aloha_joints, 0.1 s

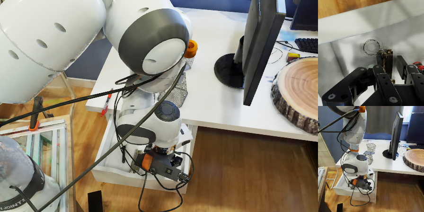R joints 8 56 13 -135 35 193 -72, 371 120 -127, -1 6 -100, -81 58 4, 29. Camera 251 -308 745, 16 62 -77, 97 -25 0
[0.137, 0.976, 0.224, -2.356, 0.609, 3.375, -1.263, 0.33]

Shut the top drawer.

[0.141, 0.966, 0.225, -2.380, 0.605, 3.430, -1.271, 0.33]
